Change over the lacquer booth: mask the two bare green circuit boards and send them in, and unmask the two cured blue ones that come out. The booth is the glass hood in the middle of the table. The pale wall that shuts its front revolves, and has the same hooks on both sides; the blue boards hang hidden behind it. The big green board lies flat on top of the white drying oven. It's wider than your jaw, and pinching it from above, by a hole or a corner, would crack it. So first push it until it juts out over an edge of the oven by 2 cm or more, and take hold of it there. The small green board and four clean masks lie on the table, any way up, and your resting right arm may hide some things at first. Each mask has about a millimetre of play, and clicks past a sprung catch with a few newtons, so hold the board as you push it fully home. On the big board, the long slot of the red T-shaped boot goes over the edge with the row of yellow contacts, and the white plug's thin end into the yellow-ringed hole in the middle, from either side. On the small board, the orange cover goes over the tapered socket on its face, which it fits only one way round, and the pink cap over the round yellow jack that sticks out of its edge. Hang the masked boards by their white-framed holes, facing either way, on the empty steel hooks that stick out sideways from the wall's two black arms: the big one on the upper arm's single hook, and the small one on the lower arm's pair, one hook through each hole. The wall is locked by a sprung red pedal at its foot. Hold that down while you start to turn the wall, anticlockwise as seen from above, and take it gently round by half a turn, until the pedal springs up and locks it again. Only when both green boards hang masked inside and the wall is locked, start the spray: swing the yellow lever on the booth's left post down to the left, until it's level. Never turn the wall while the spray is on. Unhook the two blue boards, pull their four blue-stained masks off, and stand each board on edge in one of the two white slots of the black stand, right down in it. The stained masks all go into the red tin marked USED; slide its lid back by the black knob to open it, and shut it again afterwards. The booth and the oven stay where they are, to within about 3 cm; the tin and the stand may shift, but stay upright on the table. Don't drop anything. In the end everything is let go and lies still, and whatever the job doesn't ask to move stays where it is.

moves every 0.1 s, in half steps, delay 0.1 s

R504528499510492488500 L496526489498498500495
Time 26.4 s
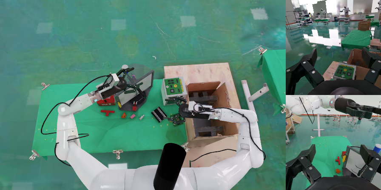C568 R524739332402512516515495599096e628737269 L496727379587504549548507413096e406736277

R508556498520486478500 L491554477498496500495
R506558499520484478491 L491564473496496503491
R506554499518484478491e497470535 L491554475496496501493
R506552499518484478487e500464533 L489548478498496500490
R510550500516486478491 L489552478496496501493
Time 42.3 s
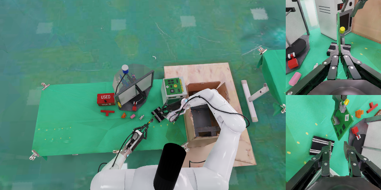C568 R530820348444583500432454557029e607720302 L508833334559524577578506438004e438770219

R486498489488508502500 L494486489523514522497
R486500489490506502500 L495484493521512522497
R490502492494504501500 L499488496513508512497
R491500494496502501500 L500492500510506508497
R495500493 L499490504510504508497
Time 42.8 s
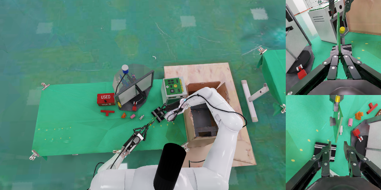C568 R527820346443582496436459564029e604720304 L509830332564521574568530433004e436769220

R493500493496502501500 L497484507510504508497e483496507
R493502495494502501500 L499486506510506510497e480494510
R495502495 L499490506510504508497
R493500493 L499492504505502505497
R495500497
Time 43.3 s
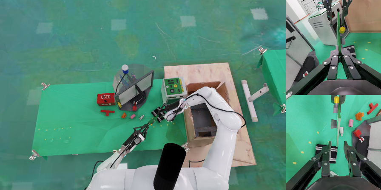C568 R526820345443582495436460566029e603721305 L509826333565520573563540433004e434769221

L496500499
L497506496
R495498497 L498504498
hold
hold
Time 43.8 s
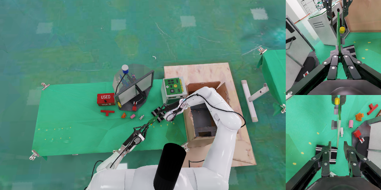C568 R526820345443582494436460566029e603721305 L509826333565520573563540433004e433769221

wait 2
R494508501500502500500
R488518500
R485522499498502500500
R485518497
R487514498
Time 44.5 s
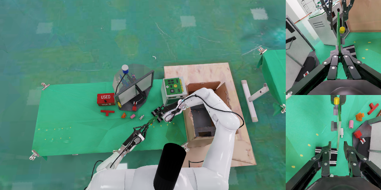C568 R524823345443582495438461568029e602723305 L509826333565520573563540433004e433769221

R490512500
R494514499
R494512499
R494512499
R492512500
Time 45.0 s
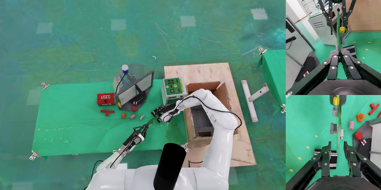C568 R521826345442582495438461568029e600725305 L509826333565520573563540433004e433769221

R494512499
R494510499
R498508500500500500471
R500504500500498502471
R500502500500500500482
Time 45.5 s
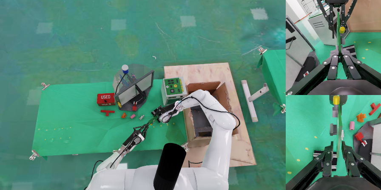C568 R520828345442581494438460567004e599726305 L509826333565520573563540433004e433769221

hold
hold
hold
hold
L500498500502500500525
L500498500502500500525
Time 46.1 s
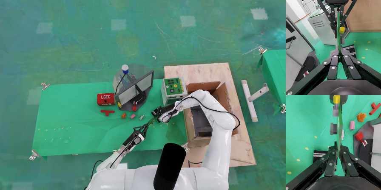C568 R520828345442582495438461568004e599726305 L509826333565520573563540433008e433769221

L500500502500500498519
L498502502500500500505
hold
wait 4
L484494483
L471490465
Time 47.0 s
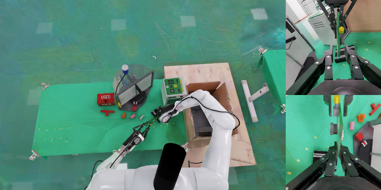C568 R520828345442582495438461568004e599726305 L508826332566519573563540433027e432768220

L461492457
L461490459
R497512517508508511497 L453504489489500504500
R496524531516516519497 L448520516479502506500
R501534535519522523497 L451530532478504511506
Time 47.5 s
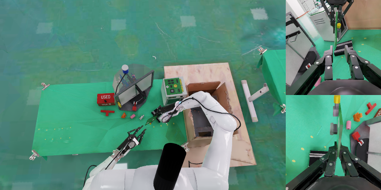C568 R519830348437578502444452568004e602731301 L497826327565526571562535430027e423762218

R497532535519522523497 L460536534476504511506
R494532534518524519497 L465538538476502511506
R490530531518526517497 L465540540474502513500
R485524527517528513497 L467540539474502513505
R487524527516530511497 L465538540476502515500
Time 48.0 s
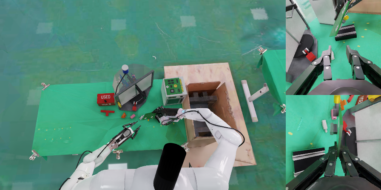C568 R516837357429564530468433567004e611745286 L489836337563548561559521422035e408753235

R485518525517526505497 L467540537476500515506
R485518519512526500497 L467538541476500515500
R483508516514520497497 L469536539476500515505
R486508511513516495497 L467532539479498516500
R488506511513514495497 L472528532481498516500
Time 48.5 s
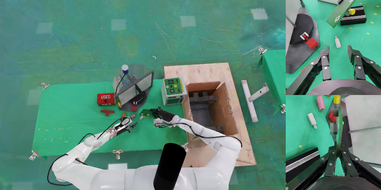C568 R513841362437558552483425563004e611750280 L482846345556568548559508419043e402740261

R486502513513512495497 L476524531483498516500
R485502509512514498497 L483520526486498513500
R483502505514514499497 L486516523488500511500
R482506502518516500497 L489516516487498509500
R481506498522520500497 L493510516489498508500
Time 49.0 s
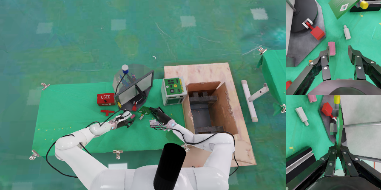C568 R511841366447551568488416553004e603754282 L477852351547579539560503420043e406729282

R483502495525520501497 L496510511491498508500
R480500494527520503497 L494508513493498507500
R487500494517512503497 L494508511493498505500
R482500491 L494508511493498505500
R496496503 L495510507493498505500
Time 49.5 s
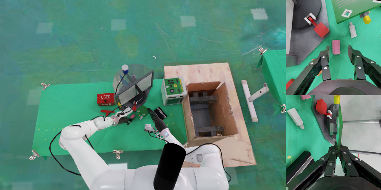C568 R508842365456538581495409540004e592767272 L475854354542585534562501422043e412723292

L497508507493498507500
L497504505495498505500
L501500506
hold
hold
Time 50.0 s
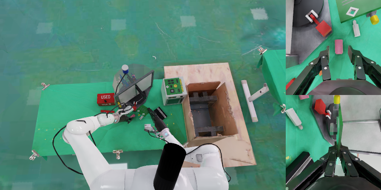C568 R508841366456538581495409540004e591767272 L475855355539587531563500422043e416721297

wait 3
L502512500
L504522499
L508522500
L507520503
L505516505
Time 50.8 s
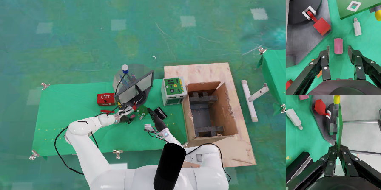C568 R508841365456538582495409540004e591767272 L476860355538587531563500422043e418725297

L505514503
L507510503
L507510503
L505510503
L505510503
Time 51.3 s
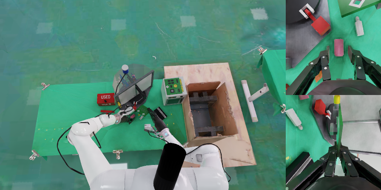C568 R508841366456538582495408540004e591767272 L476863356538587531563500422043e419729296

L505510503
L505510503
L502506502500498500460
L502502502500498500460
L502498502502500500469
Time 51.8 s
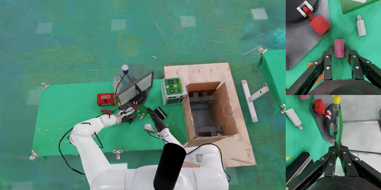C568 R508841366456538582495408540004e591767272 L477865356538587531564500423022e421731296

L501498504502500500479
L500498502500500500479
L498498502500500500479
hold
hold
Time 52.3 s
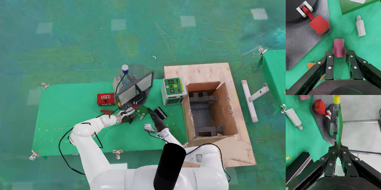C568 R508841366456538582495408540004e591767272 L477865356538587531563500423022e420730296

hold
hold
L495472495
L488444490
L489434486487498496490
L495440476474494493490
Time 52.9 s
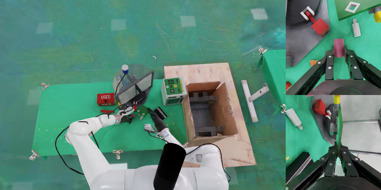C568 R508841366456538582495408540004e591767272 L476856354539588528564496423022e419722298

L508440470468490494490
L513442465467490496490
L521438463467488500490
L521436461468486502490
L527448470476490503490
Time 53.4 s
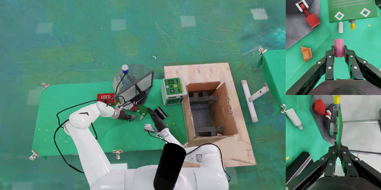C568 R508841366456538582495408540004e591767272 L479840345540592506573473437022e423707305

L523464481485492505490
L517484493493496504490
L513496502
L505504507
L509506506
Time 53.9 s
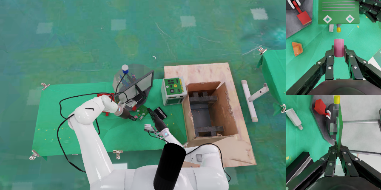C568 R508841366456538582495408540004e591767272 L483836344537593501576470442022e429701308

L509502502
L506500499
hold
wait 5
L505506505498502500490
L510510508
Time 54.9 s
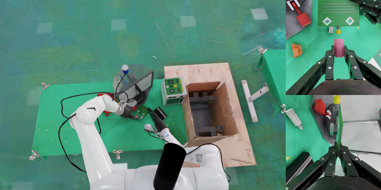C568 R508841366456538582495408540004e591767272 L484837345537593500575470442022e431703309

L512508510
L507506507
L506504509
L507504507
L508504509
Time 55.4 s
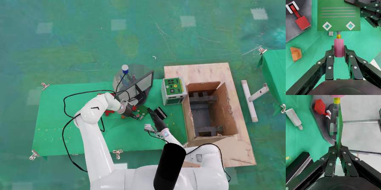C568 R508841366456538582495408540004e591767272 L486838347537593500575470442022e434705310

L508504511
L510504510
L510504510
L510504510
L510504510
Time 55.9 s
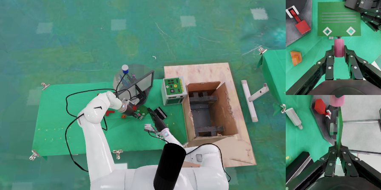C568 R509841366456538582495408540004e591767272 L488839349537593500575470442022e437707311

L507502507
hold
hold
hold
L502500502500500500514
L502500502500500500512
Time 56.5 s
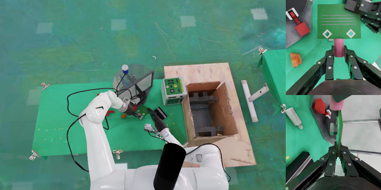C568 R509841366457538582495408540004e591767272 L489840350537593500575470442022e439708312

L500500502500500500510
L496502501
hold
hold
hold
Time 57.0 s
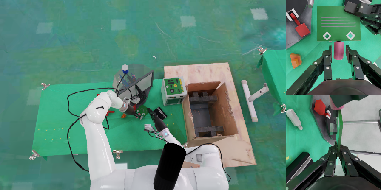C568 R508841365456538582495408540004e591767272 L489840350537593500575470442032e438707311

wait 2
L489484494
L477468486
L467460490
L466462491
R502506498488500511497 L455492501509498492500
R501510494476500521497 L443522511515498485500
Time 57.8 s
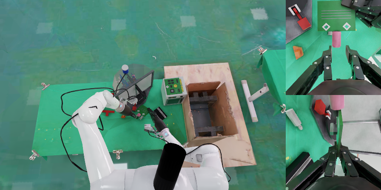C568 R507842364455540580498410544004e593766273 L483832348540592502573469439032e429704307

R506506499472500522497 L434540507517494484500
R508506498469498520497 L439536510517492484500
R505504497467498519497 L440536508521492484500
R505504497469500516497 L438536506524490485500
R503500495467502517497 L437540502524488489500
